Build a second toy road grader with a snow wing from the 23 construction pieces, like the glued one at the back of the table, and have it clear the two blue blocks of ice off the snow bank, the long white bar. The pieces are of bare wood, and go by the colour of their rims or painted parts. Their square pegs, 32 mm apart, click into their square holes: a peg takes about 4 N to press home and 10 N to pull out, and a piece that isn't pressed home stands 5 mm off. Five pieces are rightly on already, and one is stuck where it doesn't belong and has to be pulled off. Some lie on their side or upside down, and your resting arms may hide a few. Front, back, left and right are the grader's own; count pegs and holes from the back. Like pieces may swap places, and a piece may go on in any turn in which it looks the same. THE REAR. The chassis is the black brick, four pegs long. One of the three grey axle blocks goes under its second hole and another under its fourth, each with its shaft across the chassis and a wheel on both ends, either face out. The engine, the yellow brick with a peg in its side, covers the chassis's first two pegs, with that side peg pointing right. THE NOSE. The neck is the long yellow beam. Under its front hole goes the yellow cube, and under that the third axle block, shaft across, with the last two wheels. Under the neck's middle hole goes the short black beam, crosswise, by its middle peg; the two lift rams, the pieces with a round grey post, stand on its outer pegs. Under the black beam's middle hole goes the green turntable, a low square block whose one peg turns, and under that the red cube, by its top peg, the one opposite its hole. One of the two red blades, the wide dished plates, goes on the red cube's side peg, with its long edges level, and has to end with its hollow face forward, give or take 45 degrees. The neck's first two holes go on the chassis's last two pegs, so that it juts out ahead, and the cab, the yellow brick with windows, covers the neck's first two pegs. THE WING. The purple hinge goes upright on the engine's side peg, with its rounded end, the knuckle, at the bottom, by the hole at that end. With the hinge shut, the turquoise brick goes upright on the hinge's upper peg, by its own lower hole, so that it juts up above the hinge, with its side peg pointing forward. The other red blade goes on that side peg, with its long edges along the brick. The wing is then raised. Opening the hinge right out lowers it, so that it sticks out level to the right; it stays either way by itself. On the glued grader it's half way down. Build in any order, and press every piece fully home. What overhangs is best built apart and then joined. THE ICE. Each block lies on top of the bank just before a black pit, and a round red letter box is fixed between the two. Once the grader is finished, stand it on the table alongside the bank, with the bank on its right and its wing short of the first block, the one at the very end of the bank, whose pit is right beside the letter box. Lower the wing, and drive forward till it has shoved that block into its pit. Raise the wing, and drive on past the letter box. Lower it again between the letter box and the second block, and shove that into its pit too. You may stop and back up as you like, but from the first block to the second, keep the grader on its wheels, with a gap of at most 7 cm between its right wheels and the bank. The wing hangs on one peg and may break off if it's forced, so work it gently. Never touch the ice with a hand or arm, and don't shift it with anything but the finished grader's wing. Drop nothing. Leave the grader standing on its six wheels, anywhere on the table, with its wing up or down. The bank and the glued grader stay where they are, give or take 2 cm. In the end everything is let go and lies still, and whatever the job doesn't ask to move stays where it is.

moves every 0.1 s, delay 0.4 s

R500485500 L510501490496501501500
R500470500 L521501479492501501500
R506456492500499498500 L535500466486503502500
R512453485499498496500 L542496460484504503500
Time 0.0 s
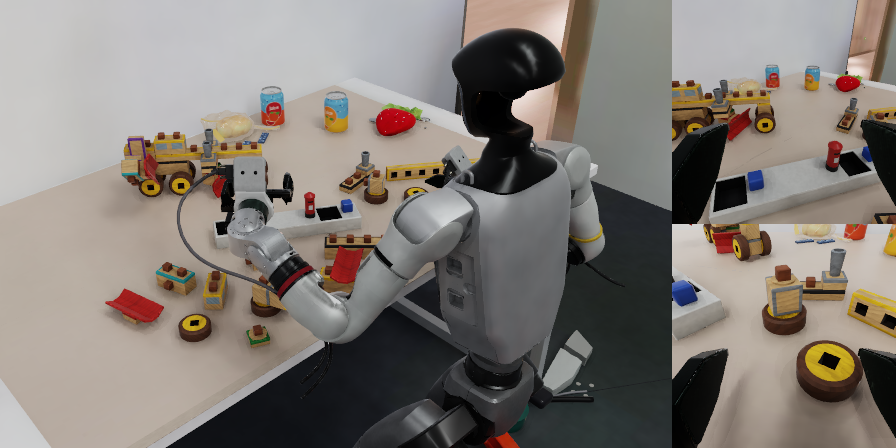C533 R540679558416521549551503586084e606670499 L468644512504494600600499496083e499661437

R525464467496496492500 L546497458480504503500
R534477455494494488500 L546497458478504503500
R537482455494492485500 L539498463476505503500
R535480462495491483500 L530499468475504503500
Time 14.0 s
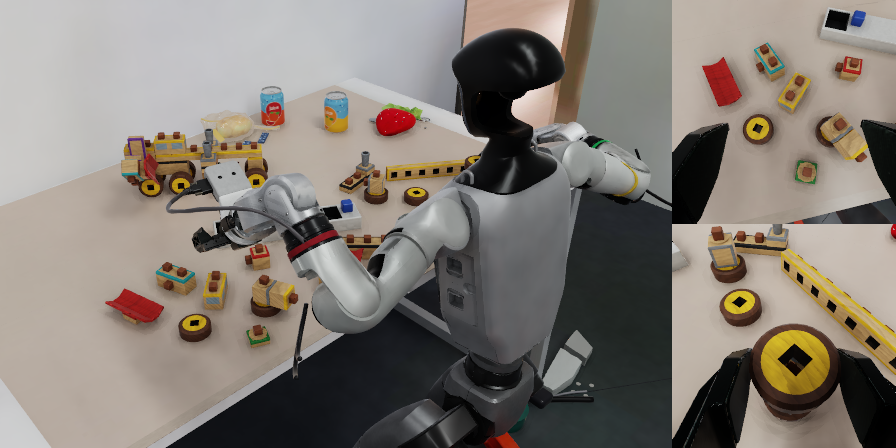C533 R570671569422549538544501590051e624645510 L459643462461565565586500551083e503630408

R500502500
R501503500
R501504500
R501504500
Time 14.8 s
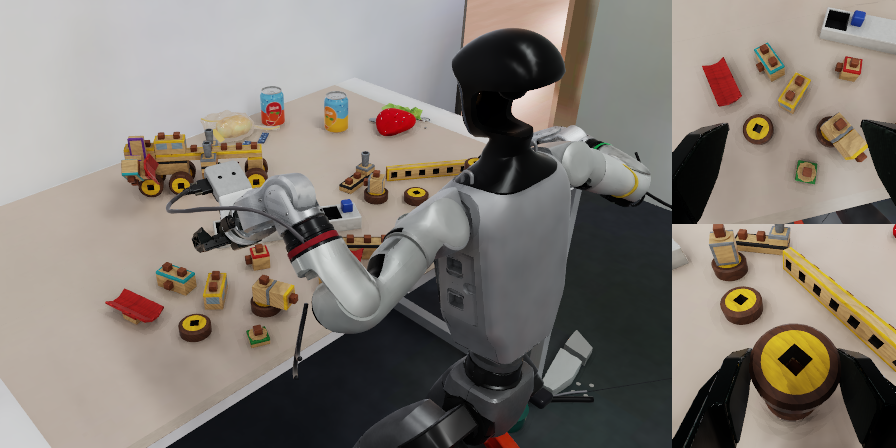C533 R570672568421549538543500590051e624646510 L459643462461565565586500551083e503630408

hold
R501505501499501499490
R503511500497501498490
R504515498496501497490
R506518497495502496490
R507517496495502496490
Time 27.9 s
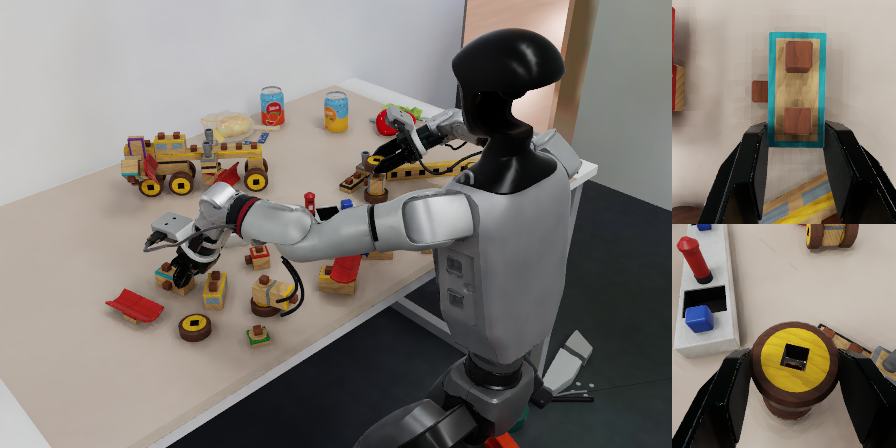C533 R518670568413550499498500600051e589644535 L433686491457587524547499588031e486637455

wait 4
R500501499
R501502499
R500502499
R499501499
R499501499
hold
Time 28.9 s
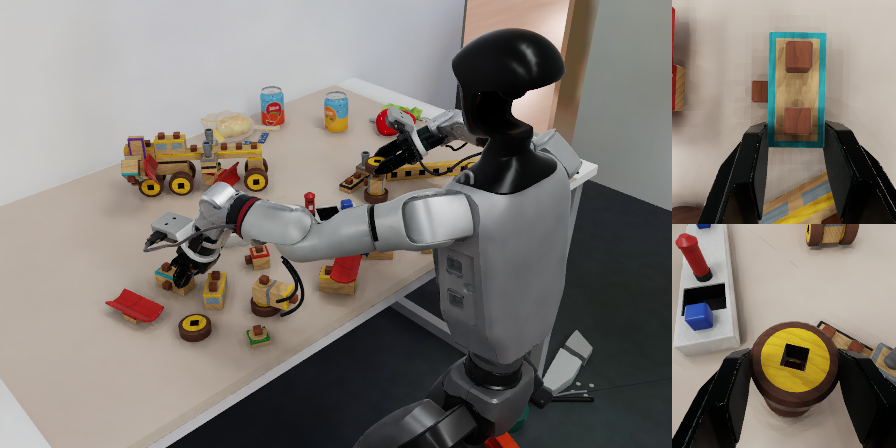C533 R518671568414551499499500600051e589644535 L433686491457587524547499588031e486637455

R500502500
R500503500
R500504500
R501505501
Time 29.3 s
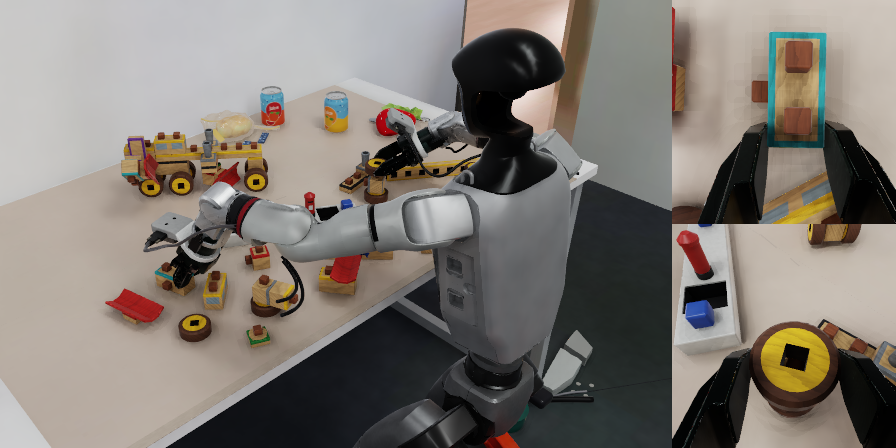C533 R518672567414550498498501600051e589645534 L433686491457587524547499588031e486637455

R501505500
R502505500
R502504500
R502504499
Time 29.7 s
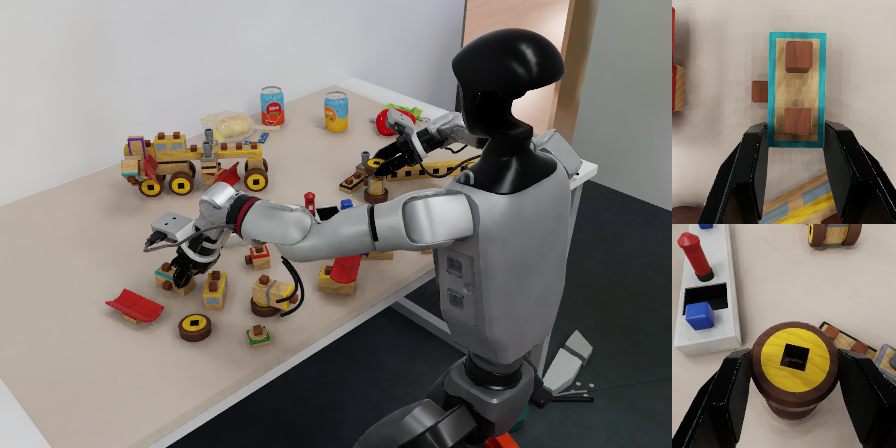C533 R518672567413549498498500600052e589645534 L433686491457587524547499588031e486637455

R502505500
R501504499
R501504500
R502504500
R501504500
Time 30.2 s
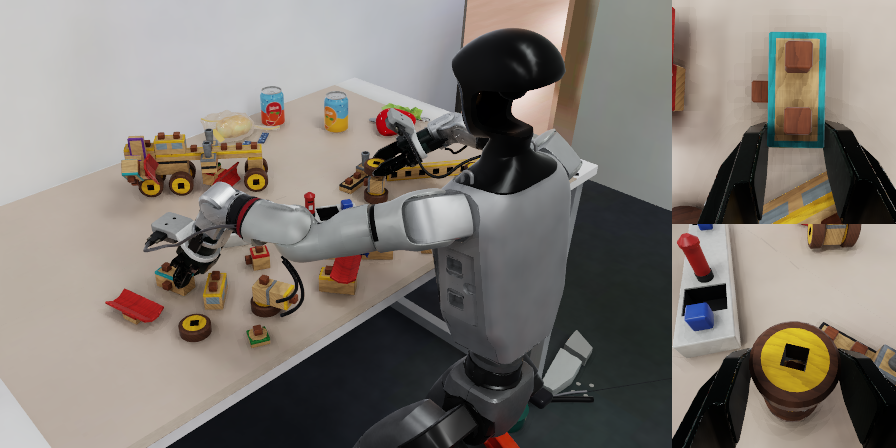C533 R518672567413549498498500600052e589645534 L433686491457587524547499588031e486637455

R501503500
R501503500
R499498500
R499498500
hold
R501506500499501499490
R503513500499501497490
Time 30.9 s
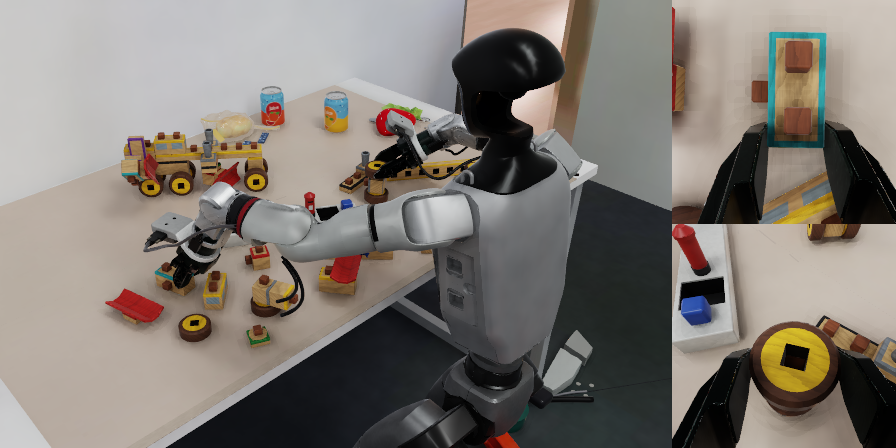C533 R518673567414551499499501600052e589646534 L433686491457587524547499588031e486637455

R505517499498501496490
R507520498497501495490
R507519498497501495490
R508520498497502494490
R507519498497502494490
R507518497497501494490
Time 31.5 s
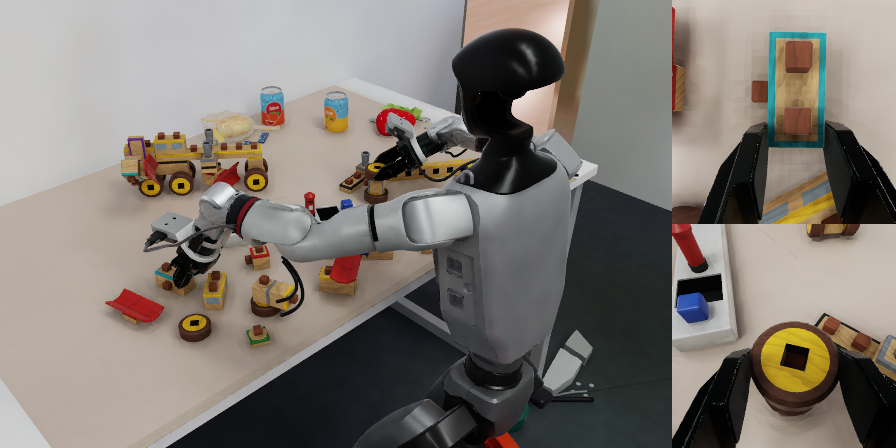C533 R518675567414551499499500600052e588646534 L433686491457587524547499588031e486637455

R508519498497502494490
R507518497497501494490
R507518497497501494490
R508519498496502494490
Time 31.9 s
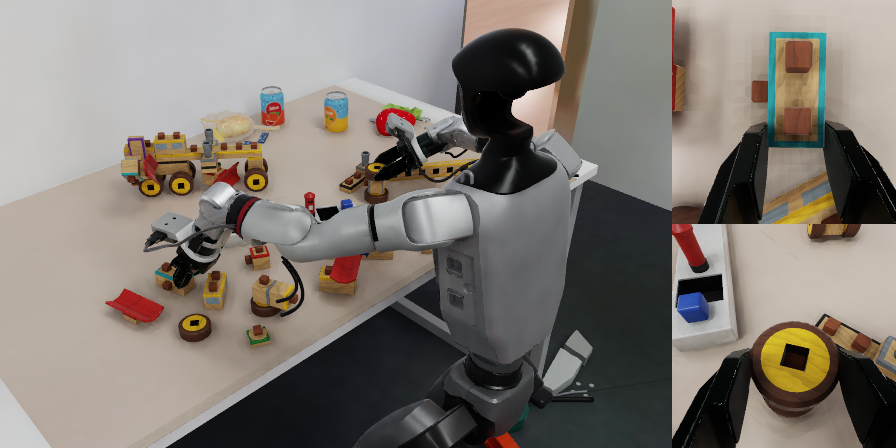C533 R518675567413550499498500600052e588646534 L433686491457587524547499588031e486637455

R507518497497502494490
R507518497497501495490
R507519497497502494490
R508519498496502494490
R507518497496502494490
R508519498496502494490
R507519497496501494490
R503507499498501498533
R498496500500500501533
R495488500502499504523
R492483501503499506505
R495488501502499504500
R496491502502500503500
R497492502501500503500
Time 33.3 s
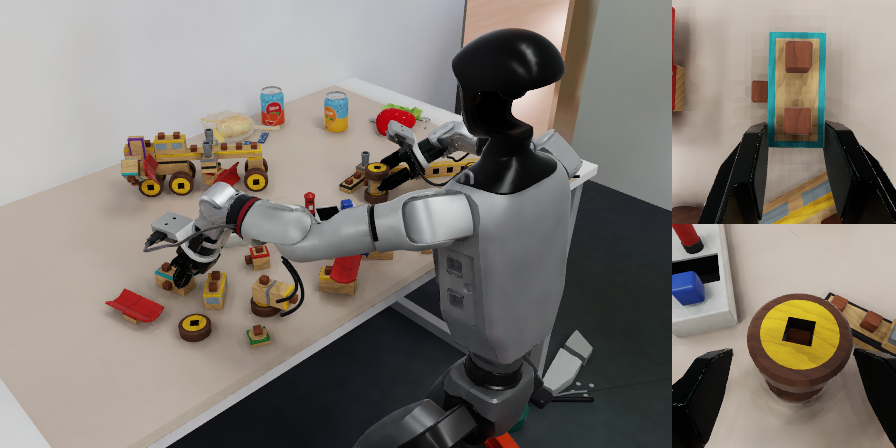C533 R520678567416554498500503600080e588647534 L433686491457587524547499588031e486637455

R497492502501500503500
R497493501
R498496501
R499498500
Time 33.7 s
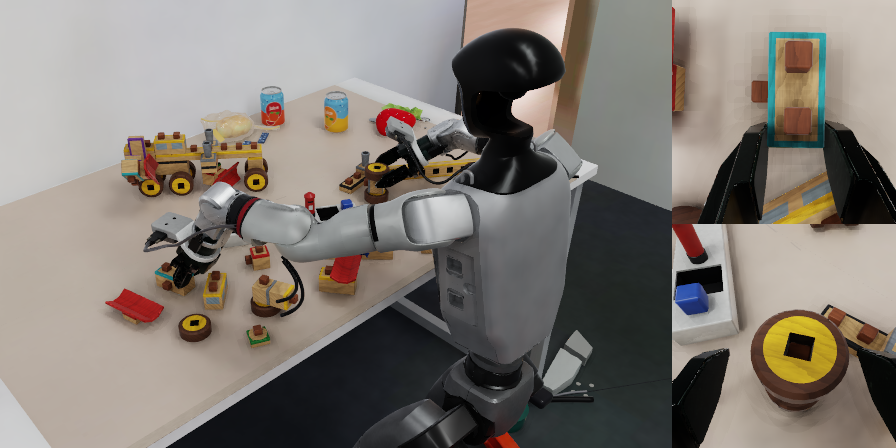C533 R519677567415552498499502600082e588647534 L433686491457587524547499588031e486637455

hold
hold
hold
hold
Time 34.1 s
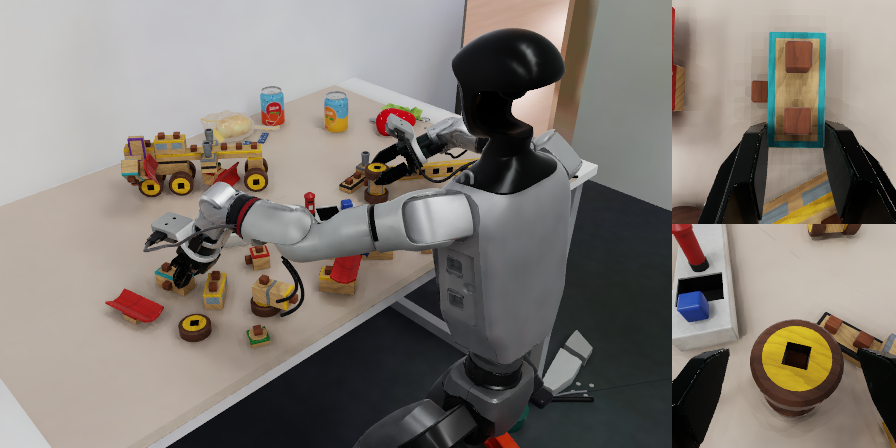C533 R518675567414550499499501600082e588646534 L433686491457587524547499588031e486637455

R507488500 L500489500501500501490
R514476500 L500478500
R522463502500503501500 L506462505507503505490
R526457503500506503500 L510450510513506509490
R527452508501513507500 L526446524518515513490
R527450514503518510500 L538444535520521515490
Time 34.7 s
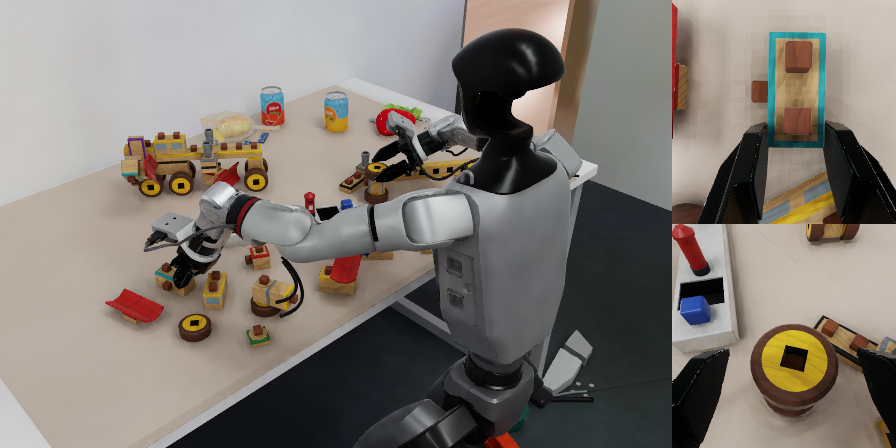C533 R519672568413550499499500600082e590645534 L434685490457587523547500588031e485637454

R525452516503519511500 L548451539519526516490
R524453516504518510500 L552455540517527516490
R521461514503516508500 L555464540514528516490
R519468512503514507500 L557471540511529515490
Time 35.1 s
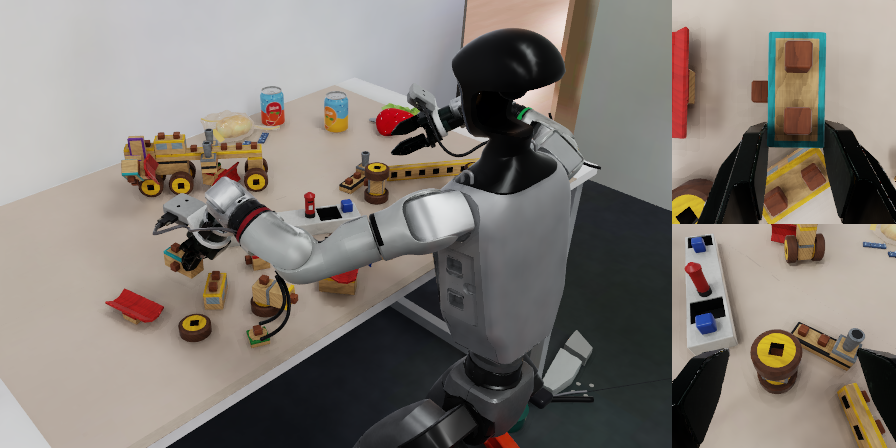C533 R528657571412546510510498599082e599640534 L440675492453581535556496583031e486640445

R514477510502510505500 L558480538506529515490
R512483508501508503500 L558485537503529515490e500505519
R508492506500505501500 L559490537499529514490
R505497503 L558493535497529514490
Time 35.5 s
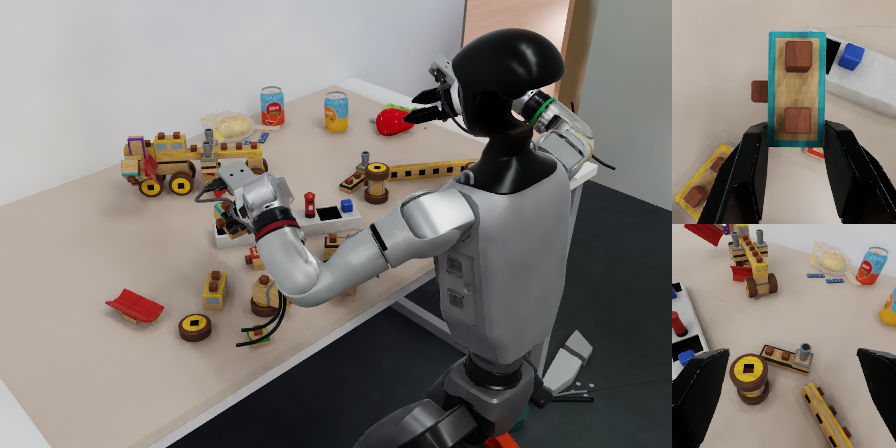C533 R536642576411534531531496595082e606637532 L459665506459567562581496558031e488645440

R504501503 L556498533494528513490
R503501502 L556502533491528511490
R503502502 L555506533488528509490e503474545
R504502502 L553510531486527508490e507469545
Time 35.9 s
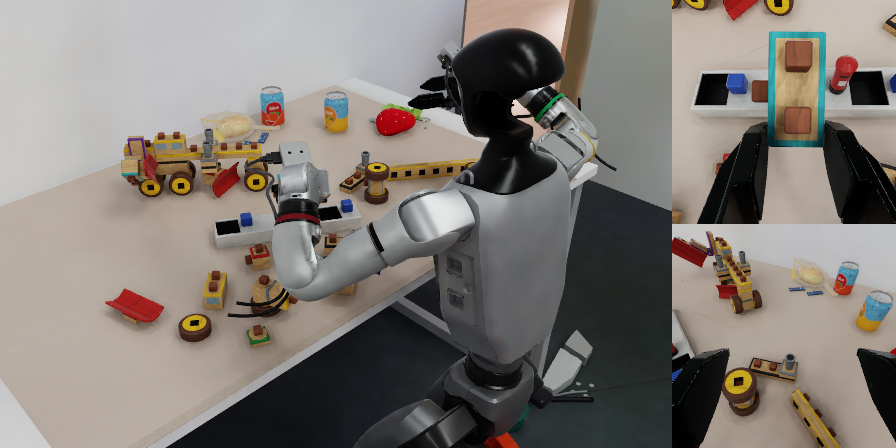C533 R538636578412530538538496592082e607636531 L482661520477560577597507523031e488647448

R503501502 L550516530484525505490
R502501501 L550520531483525503490
L539526528483521501490
L531530526483518499490
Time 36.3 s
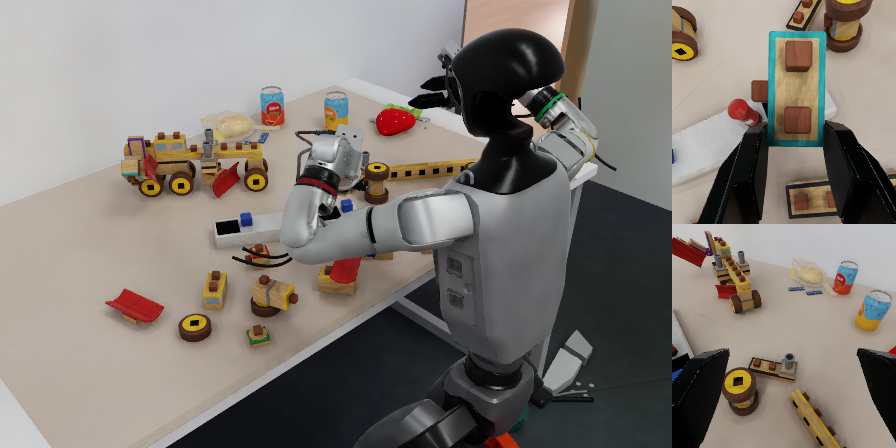C533 R539636579413530538539496592082e607636531 L504661532499567574597519483031e490641464

L516533518486511496490
L505532513489506495490
L496525508494501496490
L495517507
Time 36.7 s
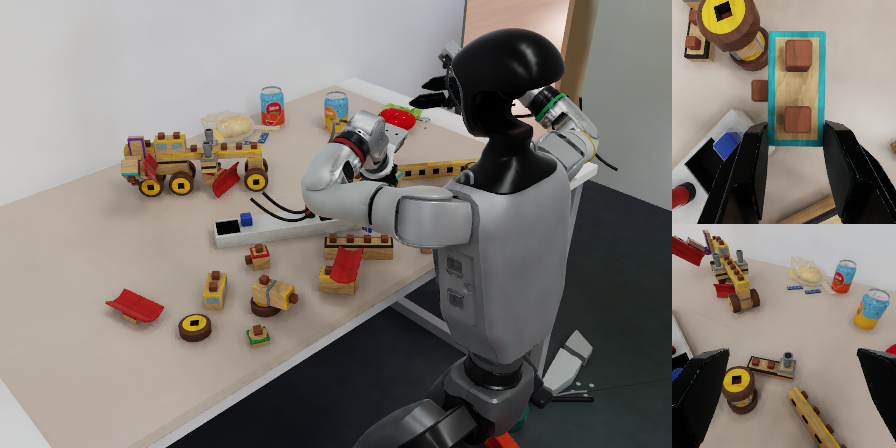C533 R539636579413530539539496592082e607636531 L525669541520582554585512449031e497632479

L495507506
L497499506
L498494506
L498494505
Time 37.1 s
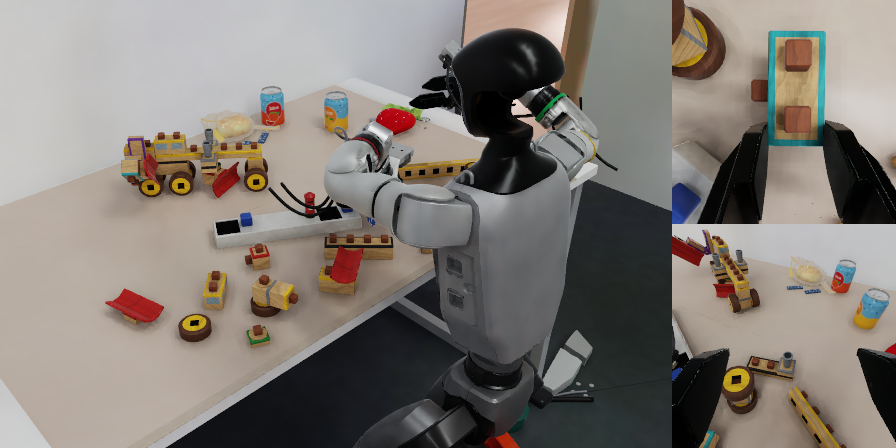C533 R539636579413530539539496592082e607636531 L529682544529588539581499441031e505632486

L498494505
L498494505
L499494504
L499495503
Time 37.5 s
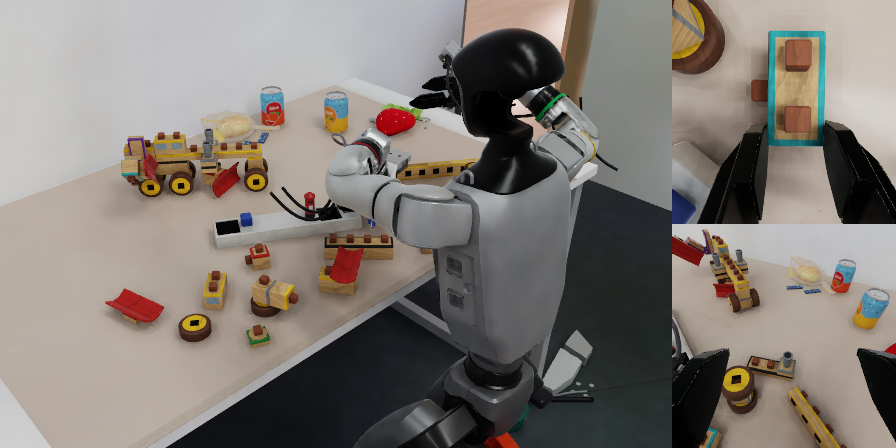C533 R539636579413531539539496592082e608636531 L528684544529588539581499442031e505633486

L499496502
L500498501
hold
hold
hold
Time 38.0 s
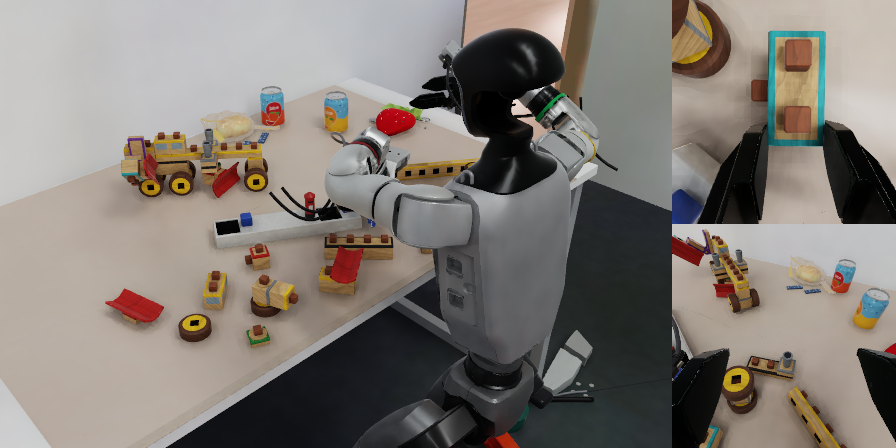C533 R539636579413531539540496592082e608636531 L528683545529587540581500442031e505633486

L500503500
L501506500
L501508500500499500490
L500510499
L500508499
L500507499
L500506499
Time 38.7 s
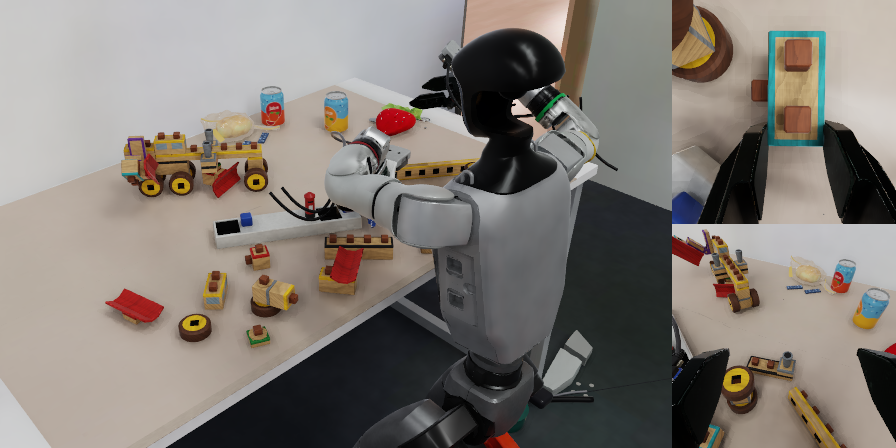C533 R539636579413531539540496592082e608636531 L528683545529586541581500441031e505633486

L500505499
L500504498
L501504498
L501504498
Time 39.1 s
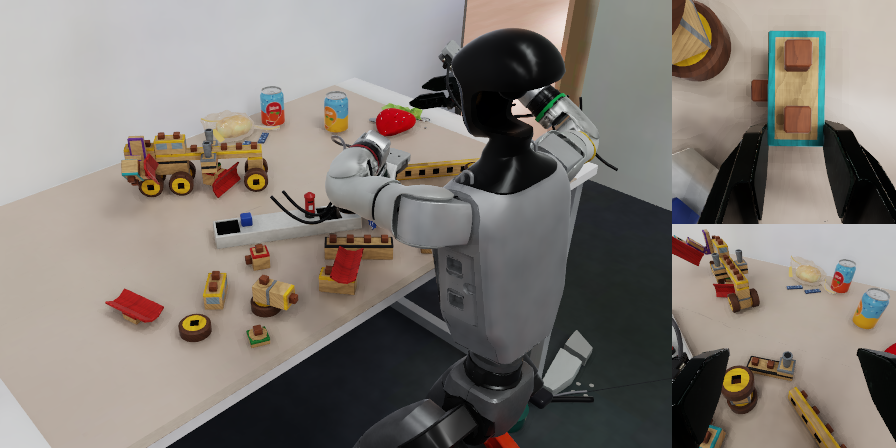C533 R539636579413531539540496592082e608636531 L528684545529586541581500442031e506634486

L500503498
L500502499
hold
hold
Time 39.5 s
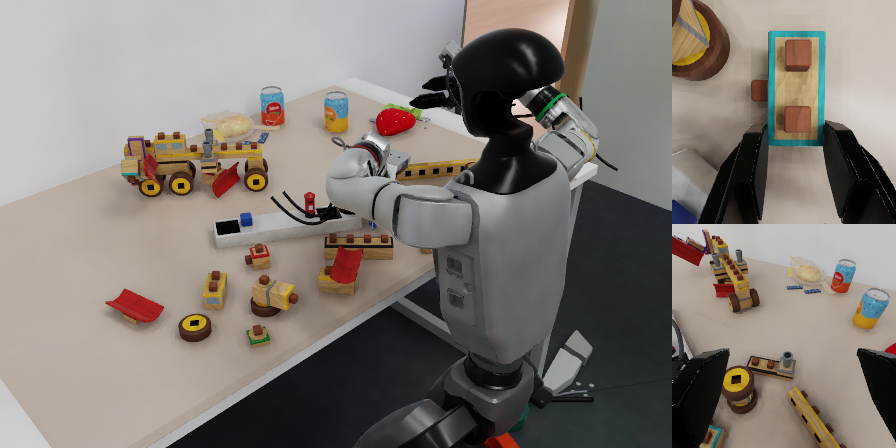C533 R539636579413531539540496592082e608636531 L528685545529586541581500442031e506634486

hold
L500500500499499500516
L500500500499499500516
L500500499500499500511
hold
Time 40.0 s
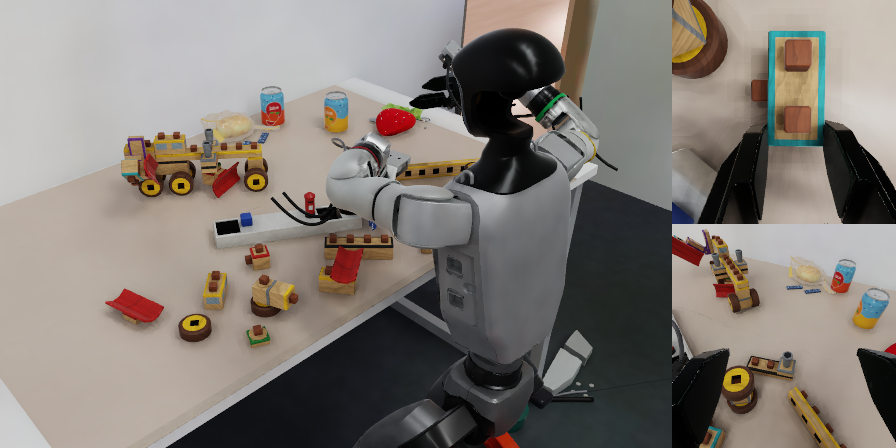C533 R539636579413531539540496592082e608636531 L528685545529587541582500442031e506635486

hold
hold
hold
hold
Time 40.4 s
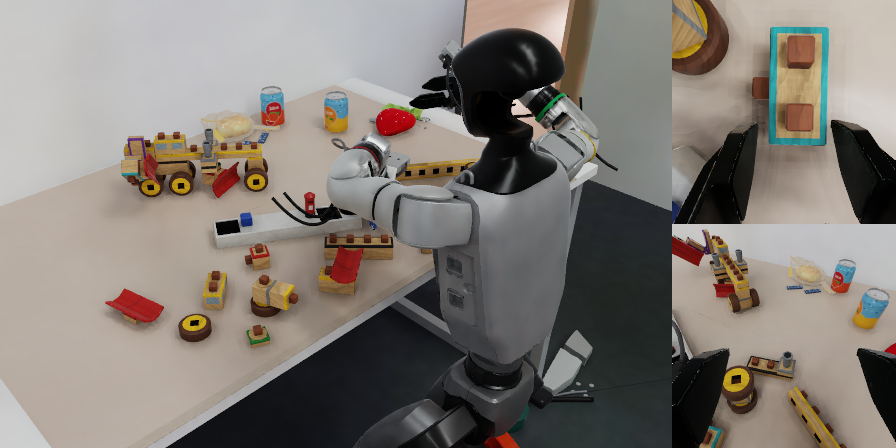C533 R539636579413531539540496592082e608636531 L528686545528587541582501443046e506635486

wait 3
L498487497500500500513
L496473494500500500513
L493463484502498499507
L493461475505497498500
L490471459509494496500
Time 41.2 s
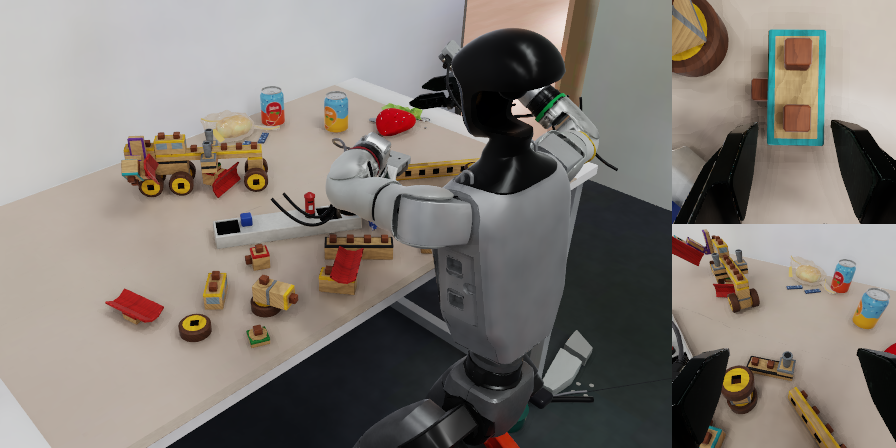C533 R539636579413531539540496592082e608636531 L528685545528587541582500443049e505634485

L490482448512493494500
L487488442515492493500
L488486443517493494500
L488486445518492495500
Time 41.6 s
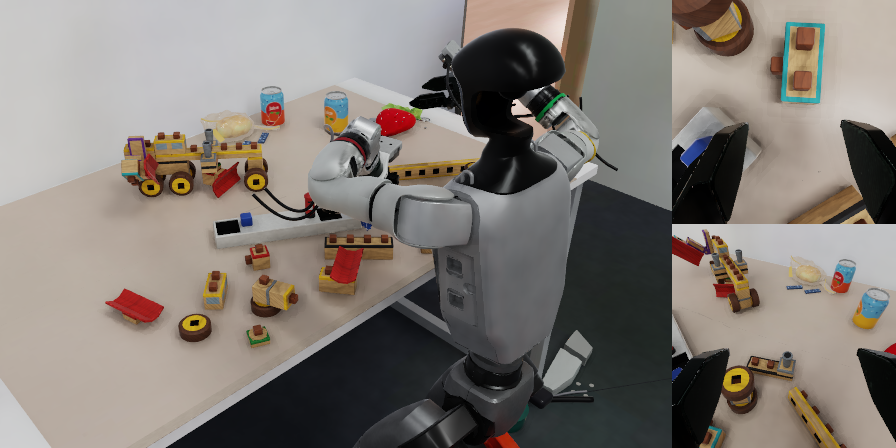C533 R539636579413531539540496592082e608636531 L522675539526585546585502448058e497632478

L489486447519492495500
L490487451519493495500
L489485457519494496500
L488482466520495498500
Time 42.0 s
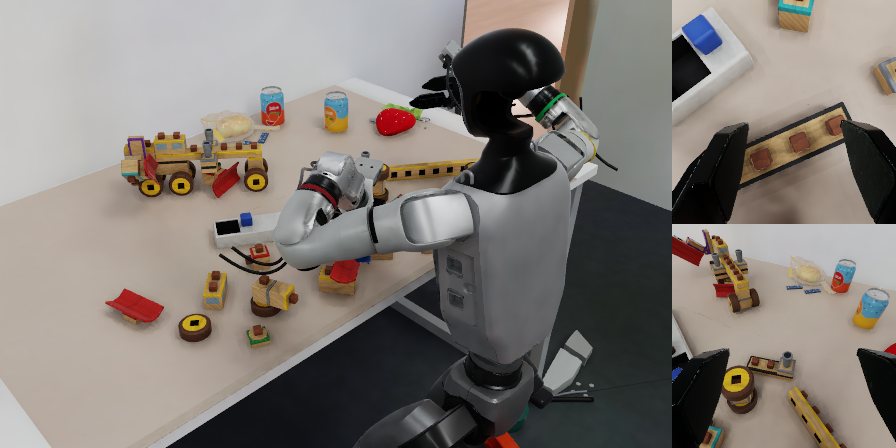C533 R539636579413531539540496592082e608636531 L514674516524577559592501461058e487640452

L486479471521496500500
L483477479520496503500
L478480482516496506500
L489493494508500505500
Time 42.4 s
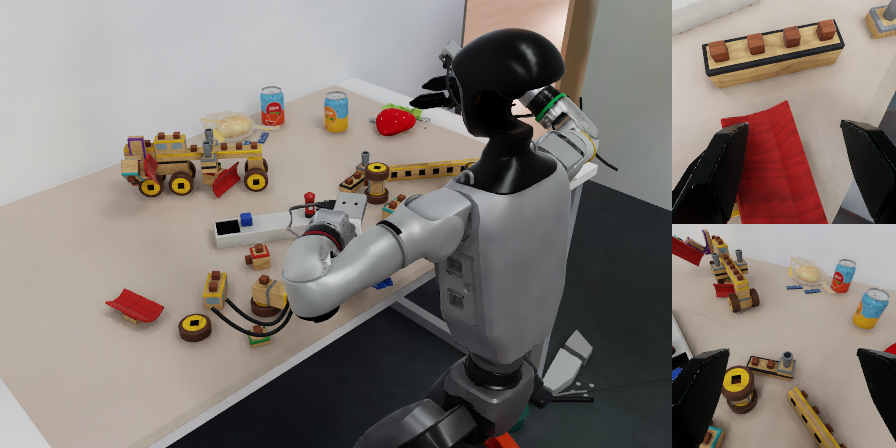C533 R539636579413531539540496592082e608636531 L509676494521567572597495477058e494634419

L497504504502500503500
L502507506
L502508499e496495503
L502507496e499494500
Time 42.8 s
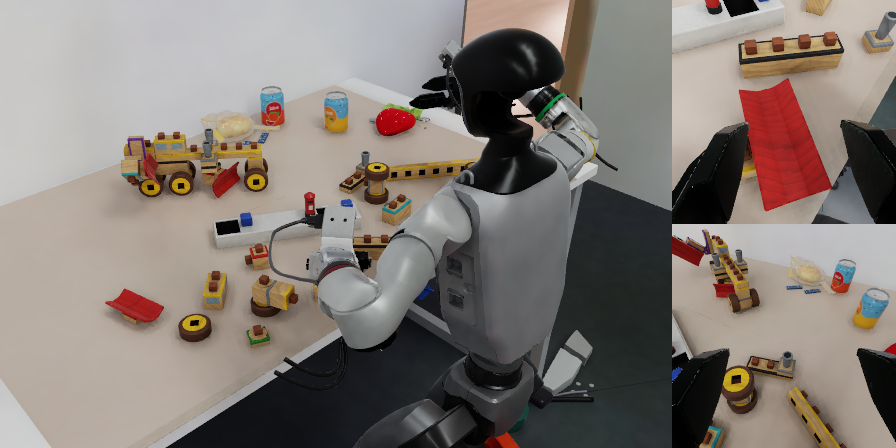C533 R539636579413531539540496592082e608636531 L504670486515551585599498484058e507632405

L501504497
L501503498
L501503498
L501503498
